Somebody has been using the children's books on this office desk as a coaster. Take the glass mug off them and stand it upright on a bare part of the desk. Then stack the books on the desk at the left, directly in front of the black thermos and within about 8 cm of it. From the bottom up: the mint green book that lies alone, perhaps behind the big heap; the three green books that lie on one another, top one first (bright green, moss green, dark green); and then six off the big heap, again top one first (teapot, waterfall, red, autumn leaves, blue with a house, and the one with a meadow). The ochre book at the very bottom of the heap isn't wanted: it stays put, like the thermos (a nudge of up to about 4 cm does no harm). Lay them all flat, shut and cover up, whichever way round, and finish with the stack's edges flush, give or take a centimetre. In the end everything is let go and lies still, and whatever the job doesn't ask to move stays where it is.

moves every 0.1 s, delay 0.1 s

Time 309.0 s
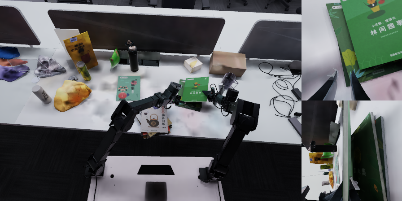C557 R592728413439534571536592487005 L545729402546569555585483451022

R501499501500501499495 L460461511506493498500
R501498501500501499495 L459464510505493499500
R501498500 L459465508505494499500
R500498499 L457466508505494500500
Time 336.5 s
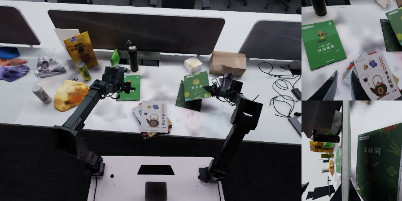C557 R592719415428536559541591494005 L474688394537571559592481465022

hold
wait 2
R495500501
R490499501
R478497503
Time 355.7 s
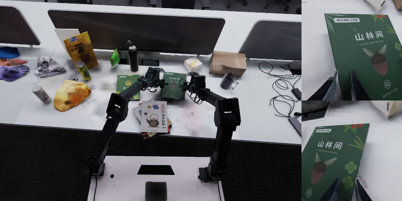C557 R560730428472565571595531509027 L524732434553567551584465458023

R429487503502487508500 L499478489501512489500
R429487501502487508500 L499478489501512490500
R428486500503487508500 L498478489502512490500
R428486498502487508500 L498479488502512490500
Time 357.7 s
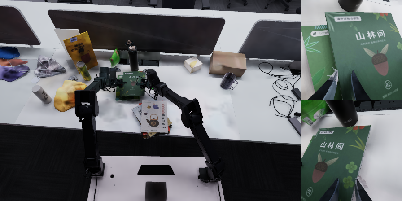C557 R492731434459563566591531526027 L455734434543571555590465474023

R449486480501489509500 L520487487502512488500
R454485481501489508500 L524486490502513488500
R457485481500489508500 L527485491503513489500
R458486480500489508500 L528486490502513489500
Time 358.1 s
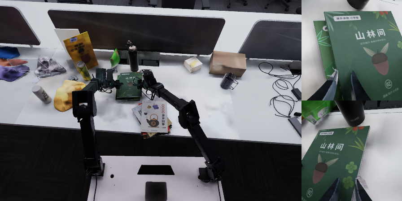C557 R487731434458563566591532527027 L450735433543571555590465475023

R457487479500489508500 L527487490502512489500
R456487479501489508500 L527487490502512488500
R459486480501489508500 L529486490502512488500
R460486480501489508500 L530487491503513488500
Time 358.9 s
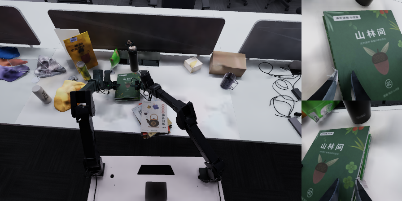C557 R484732433458563566591531528027 L447736432543572555590465476023

R464484481500489509500 L535485493503512489500
R464484481500489509500 L535485493503512489500
R464483481501489508500 L535484493503512489500
R464484481501489509500 L535484493503512489500
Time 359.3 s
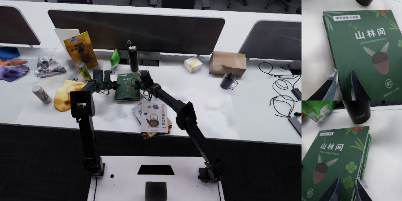C557 R484733433458563566591531528027 L447737432543572555590465476023

R464484481501489509500 L535484493503512489500
R464483481501489509500 L535484493503512489500
R464482481501489509500 L535484494503512489500
R464482481501489509500 L535483494503512489500
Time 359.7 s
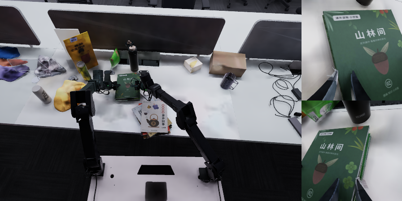C557 R484733433458563566591531528027 L447737432543572555590465476023

R464484482501489509500 L535484494503512489500
R465486482501489509500 L535484494503512489500
R465490482501489509500 L536485495503512489500
R465494483501489509500 L536486495503513489500
R465494483501489509500 L536487495503513489500
R466495483500489508500 L536488495502513489500
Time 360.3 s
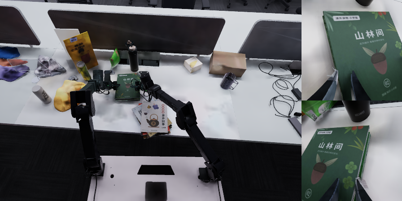C557 R484736433458563566591531528027 L447736432543571555590465475023

R466494482500489508500 L536492493501512489500
R466493482500489508500 L536494492501512488500
R473493485500492506500 L530497493501510490500
R479494489499494505500 L525498495501508492500
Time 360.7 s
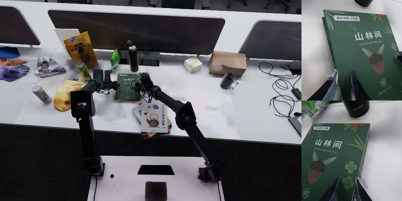C557 R484738433459564565591531527027 L447737432543571555590465475023

R490497493499497502500 L515499497501505494500
R499499497498500500500 L507500498501502497500
R500500497 L506499499501502497500
R505500498498501499500 L502498499501502498500
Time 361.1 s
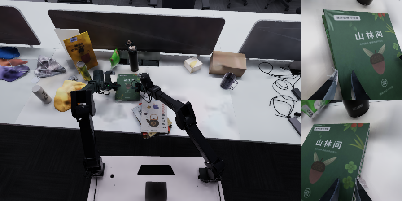C557 R484738433459564565591531527027 L447738432543571555590465475023

R510499500 L497498500
R510492501 L495494500
R509488501 L495491499
R507478501 L497484498
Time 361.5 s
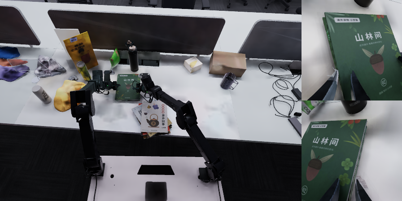C557 R487739432460566563591531526027 L446737433544570556590464474022

R504469500 L498475498
R501472500 L500478499
R500481501 L501487499
R501491500 L501497497
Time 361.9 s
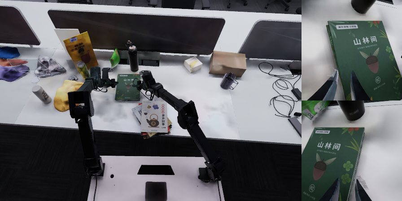C557 R487733433460566564591531526027 L445731433544570556590464474022

R501493500 L501498498
R500493500 L500497499
R500493500 L500498498
R500493501 L501498499
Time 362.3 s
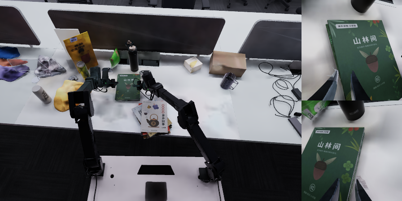C557 R488733432460566563592531526027 L445731433545570555589464474022

R500493501 L501498499
R500495500
R500498500
hold
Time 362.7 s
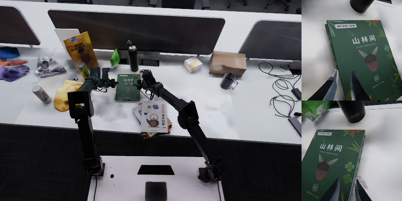C557 R487731433459565564591531526027 L445731432545570555589463473022

hold
hold
R503499496499501501500 L502498497
R505496493499501502500 L505496494500499501500
R510489485499501506504 L512494486
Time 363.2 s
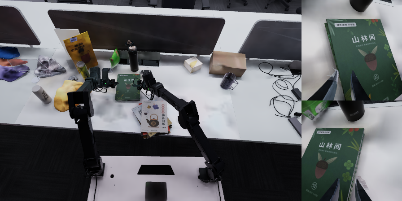C557 R489732431460567563592531525027 L445730431545570555589463473022

R514483479498502510500 L518493481500498503500
R516481475498502513509 L520494477500498504500
R518483474498502514507 L520495477501497504500
R518486473497502514509 L519497476501497504500
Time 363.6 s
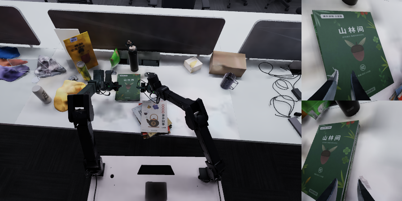C557 R496727420455564562588542521036 L453728421543572555590467473022

R517488472497502513506 L519498476501497504500
R517488471497502513509 L519498476501497504500
R517490471497501513506 L519498476501496504500
R518491471496501514509 L519499476500496503500
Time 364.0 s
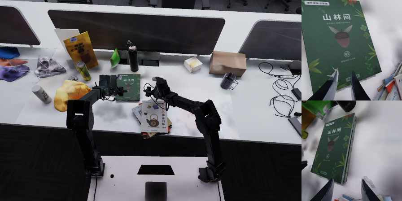C557 R504724408448560560582555516047 L461727411539573556592471474022

R519492471496502513507 L519499476500496503500
R518493470496502513509 L519501475500497504500
R518493470497502513506 L519501475501497504500
R518494470496501513509 L519501476501496504500
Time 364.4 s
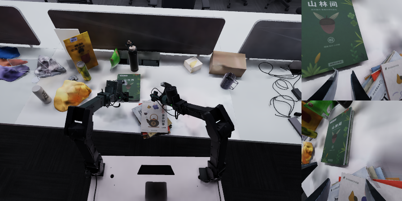C557 R512722396441555559573567511058 L469726400535574557593475475022

R519495470496501513507 L519501476501496504500
R519496470496501513509 L519502476501496503500
R519497470496501513506 L518503475500496503500
R518497470496501513509 L518503476500496504500
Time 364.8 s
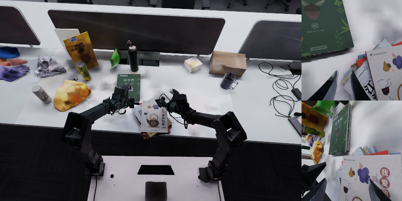C557 R520721384435549558563578505069 L478726389532575558595479476022

R518498469496502513507 L519504476501496504500
R517499471496501512509 L517506476500496504500
R515500475497501511506 L514505479500496503500
R512500481498500508500 L509504485501495503500
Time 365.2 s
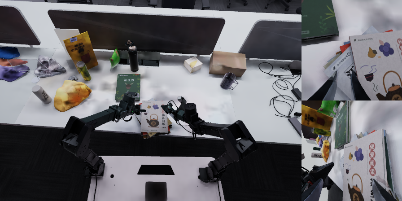C557 R527720373430542558551586500080 L486727380529576559595482476022

R509501484498500507506 L506505488500496503500
R507501487498500506506 L504505490500496503500
R506503489498500505500 L503505492500497502500
R504502491499500504500 L502505493500497503500
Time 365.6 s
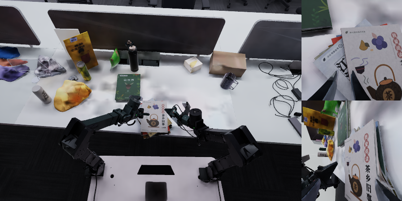C557 R531721368428538558545589497086 L489728375527576559596484478022

R503502492499500504500 L501504495500497502500
R503501493499499504500 L501504495500497502500
R502501495 L499504497500497502500
R502502495 L499504497500497502500
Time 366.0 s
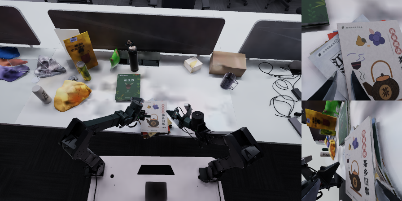C557 R532721366427536558542591497086 L490728373526576560596484478022

R502503494499500502500 L500505497500497503500
R502504494 L500505496500498503500
R501502497 L498504498500498502500
L496504500500498502500
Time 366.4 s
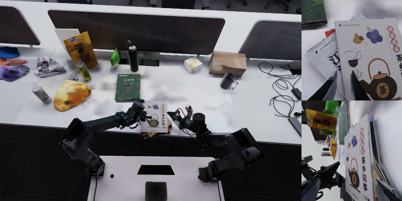C557 R533722364427535559541591496086 L491729371525576560596485478022

L496503501500498502500
R499501499 L497503501
R499501499 L497503501
R499502499 L497503502
R500502499 L498503501
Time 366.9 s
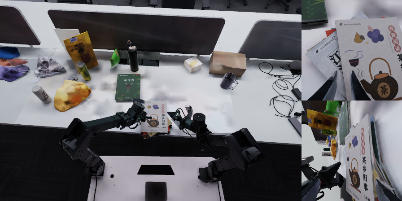C557 R533722364427535559541591496086 L491729372524576560597486479022

hold
hold
hold
hold
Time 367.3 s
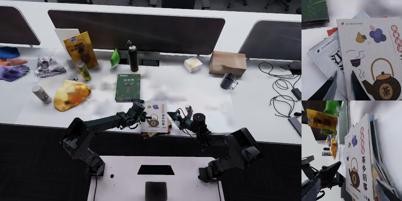C557 R533722364427535558540591496086 L491730372523577560597487480022

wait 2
R500506504499499501500 L499505502
R501510508 L499509503500502500500
R500508509 L499510504
R499504507 L500508503501503499500
R499505505 L501508502501503499500
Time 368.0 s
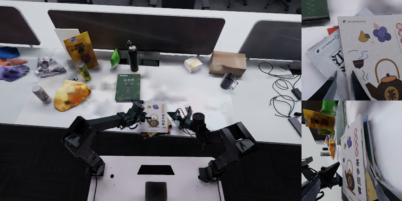C557 R533726366426536557540592494086 L490733373523577560597487479022

R500505504 L502508502
R500504504 L502507502
R500503503 L501506501
R499502502 L501507500
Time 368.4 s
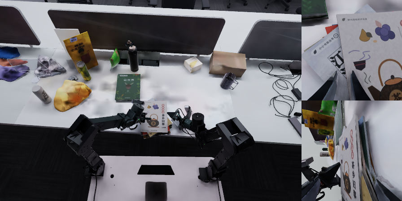C557 R533729367426536557540592494086 L490736373524576560597487478022

R499501501 L501506500
L500506499
L499506497
L499506497
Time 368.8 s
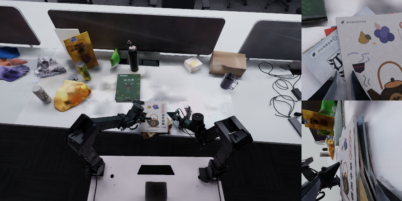C557 R533729367426535557539592495086 L491736374525575561597486478022

L499506497
L499506497
L499506497
L499506497
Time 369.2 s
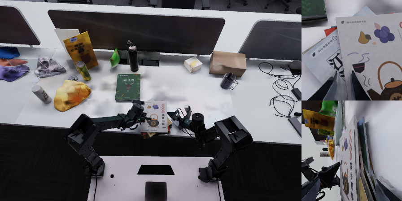C557 R533729367426535557540592495086 L491736374525575561597486478022

L499506497
L499504497
L499502497
L503502496
L506503496
L512503496
L516503496
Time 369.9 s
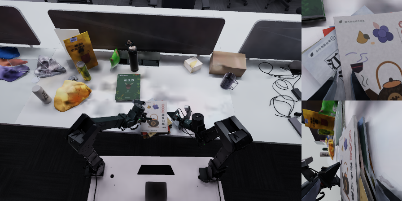C557 R533729367426535557540592496086 L492736374524575561597487478022

L520503496
L524503495
L524503494497502498500
L520503493497503498500
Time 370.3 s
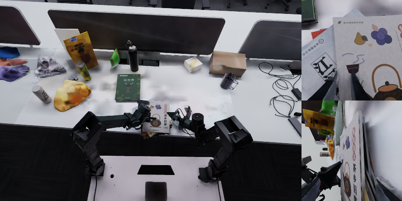C557 R533729367426535557540592496086 L499736374522575562597489479022

L516503494497502499500
L515503494498502499500
L513503494498502499500
L511503495498502499500
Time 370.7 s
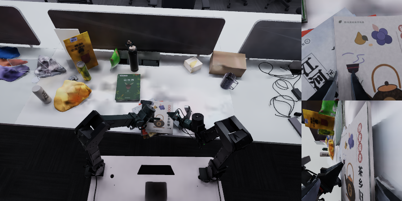C557 R533729367426535557540592495086 L503736374522575562597489479023

L509503495497503499500
R501499500 L507503495497503499500
R503495500501500507500 L506503495498503498500
R505490500501500513500 L507503495498503498500
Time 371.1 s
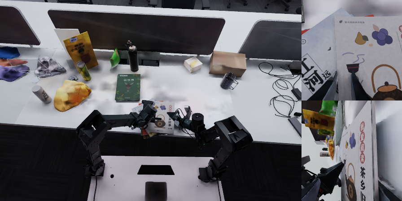C557 R534729367425533558538592496086 L504736374522576562597489479023

R505485500501499516500 L507503495498503498500
R503482500502499515500 L507503495498503498500
R497486500501499509500 L507503495498503498500
R492489501500499504500 L507503495498503498500
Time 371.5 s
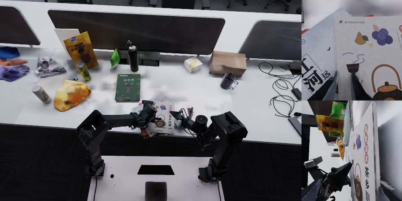C557 R536726367422521559523597496087 L505736374522575562597489479023

R487491501 L506503495498502499500
R486492502 L505503495498502499500
R489493501501499501493 L504503496498502499500
R495495501502499501493 L503503496498502499500
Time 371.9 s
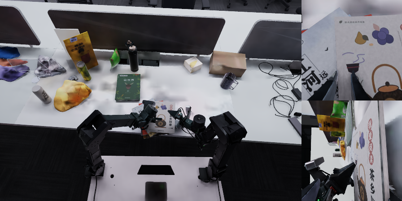C557 R532725368422522558523597495085 L505735373523575562597488479023

R497496500502499500470 L499496496498503499500
R498497499502498499473 L495488496498503499500
R498498499502498498460 L488477499499503499500
R499500499501498497468 L478468508502501500500
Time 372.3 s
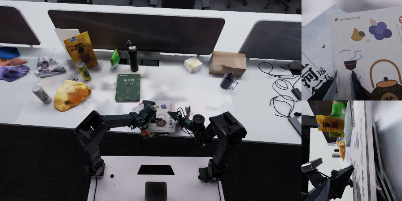C557 R532726368422523558525597495044 L506732371529577558595484474022

R500500500501499497480 L473465514503500501500
R500499500501499498477 L473466515
R500500500501499498481 L474466515502501501500
R500499501501500498491 L473467516503501501500
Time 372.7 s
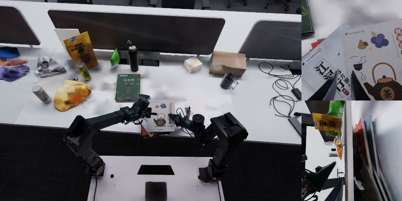C557 R532727368423527557529596495005 L498720376531575558595482472022

R500498501 L479476512503501502500
R500496501502500500496 L479477512502500502500
R500496502 L476474514502501501500
R500496502 L472467518
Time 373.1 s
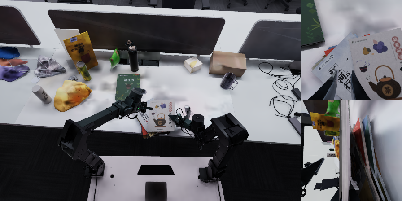C557 R532728368423528558530595495004 L492712380534574558593481470022

R500496501 L479475513503500502500
R499495501 L479477512502501502500
R499494501 L476475514
R500493501 L473470518503500501500
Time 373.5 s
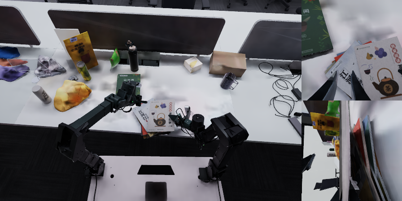C557 R532727368423527558530595495004 L485702385536573558593481468022

R500495501 L479478513
R500488500 L477477513502501501500
R500480500 L472470518502501501500
R499480500 L475475516
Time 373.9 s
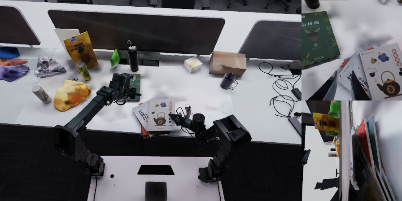C557 R532722368423526558530595497004 L478692392538571559592480466022

R499488499 L484487508
R500497499 L491497501
L492498502
L493497502
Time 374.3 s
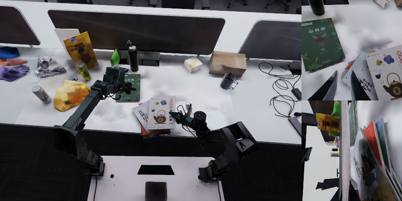C557 R532719368423527558530595496004 L475689393538571558591480465022

L494497502
L494498502
L494498503
L494498503
L496498501
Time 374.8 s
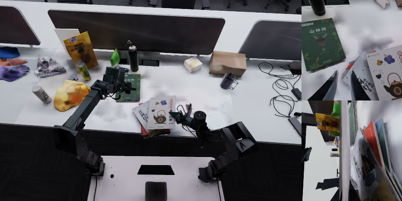C557 R532719368423527558530595496004 L475689394537571559592481465022

L497499500
hold
hold
hold
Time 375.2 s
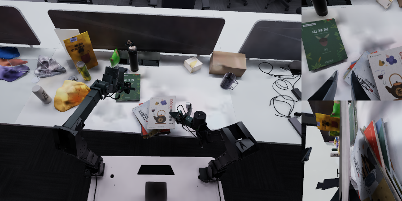C557 R532719368423527558530595496004 L474689394536571560592482466022

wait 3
R497500503
R493499507
R485499517500499499497
R480500524
R477501527499499499497
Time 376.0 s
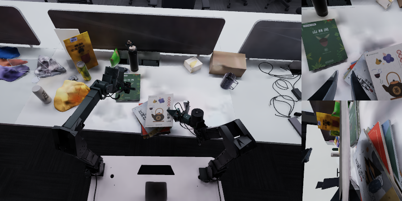C557 R527717374422526557530595498004 L474689394536571560592482466022

R476503527498499499497
R476503528498498499497
R476503528
R476503528499499499497
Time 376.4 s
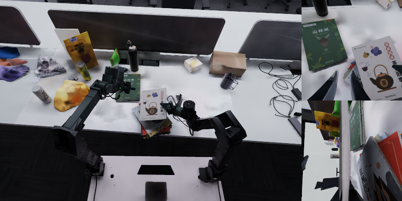C557 R517717385421527555531595498004 L474689394536571560592482466022

R475503528499499499497
R476503528499499499497
R476503528499499498497
R476503528
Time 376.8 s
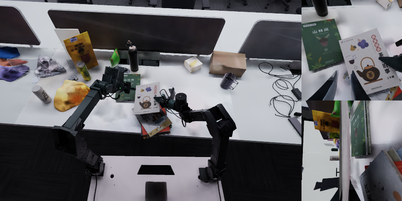C557 R508717396420528553532595499004 L474689394536571560592482466022

R476503528499499498497
R476503528499498499497
R476503528
R475503528499498499497
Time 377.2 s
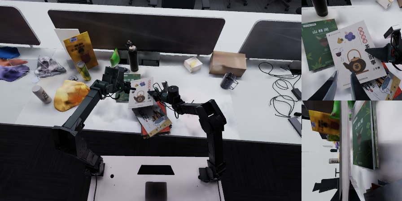C557 R498718407419529551533594499004 L474689394536571560592482466022

R474503527
R475503527499498498497
R475503527
R476507527500498498497
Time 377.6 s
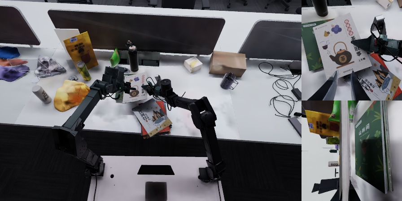C557 R488718418418530549534594499004 L474689394536571560592482466022

R478510524
R486511515
R488509512499499499497
R488505514
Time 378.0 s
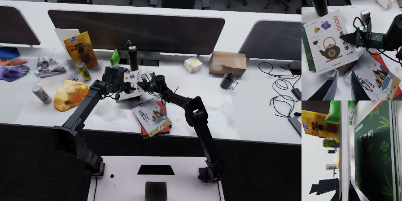C557 R482722425418531547535594500004 L474689394536571560592482466022

R489504513
R491505510500499499497
R493504507
R494503506
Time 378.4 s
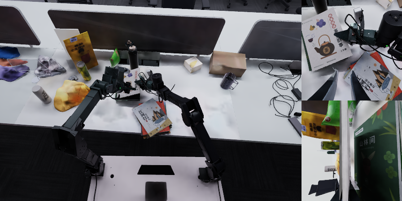C557 R478723430418532547536593500004 L474689394536571560592482466022

R495502505
R495503505
R495502505500499500497
R494502506
